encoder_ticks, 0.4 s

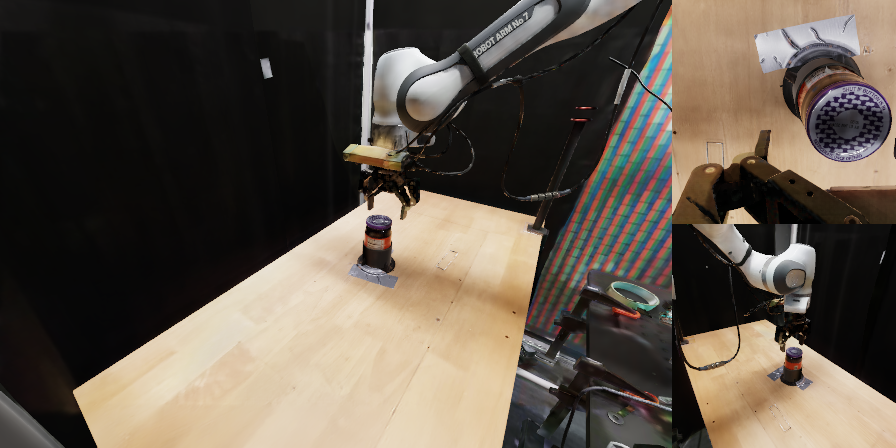R joints 4 29 6 -100 -3 128 97, 650 108 155, -2 0 -100, 100 7 -2, 87. Camera 343 647 469, 58 -66 -49, -75 -66 -1
2096,2376,2113,910,2009,3510,3150,87

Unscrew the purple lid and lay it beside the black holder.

2101,2412,2109,929,2006,3542,3154,87
